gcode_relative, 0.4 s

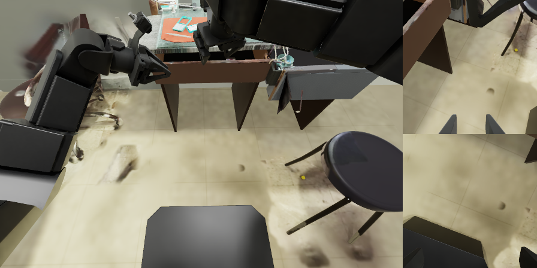R 631 -22 133, 24 11 -96, 39 -92 0, 71. L 583 116 128, 32 -76 -57, -92 -39 0, 22. Base. Camera 216 22 429, 49 0 -87, -2 -100 0

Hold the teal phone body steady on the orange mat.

T2 G91 G1 X0.0 Y0.0 Z0.0 A0.0 B0.0 C0.0 S21.2
M100 (base) 19.2 1.8 0.0
